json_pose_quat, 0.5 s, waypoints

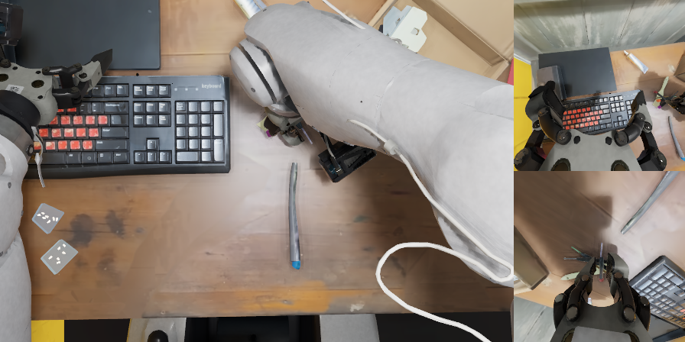R 372 -62 36, -21 -15 -97, -58 82 0, 18. L 450 240 207, 78 -14 -61, -16 -99 3, 121. Camera 290 -6 858, 1 1 -100, 1 -100 -1
{"right": {"position": [0.372, -0.062, 0.036], "rotation": [0.121, 0.301, -0.945, 0.039], "gripper": 0.018}, "left": {"position": [0.450, 0.240, 0.207], "rotation": [0.046, 0.894, -0.065, 0.440], "gripper": 0.121}}

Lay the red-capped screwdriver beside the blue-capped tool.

{"right": {"position": [0.372, -0.062, 0.032], "rotation": [0.121, 0.304, -0.944, 0.039], "gripper": 0.019}}
